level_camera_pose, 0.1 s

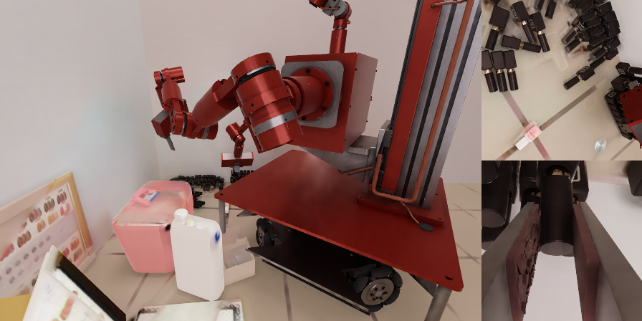R -33 518 1234, -10 78 62, -99 -1 -15, 15. L -273 272 1009, 4 86 51, 46 -47 76, 94. Camera 611, 0 34 94, 100 0 0
R492629558490578562401499485015 L432568502504586551546453576094

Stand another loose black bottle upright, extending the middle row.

R492630558490578562401500485000
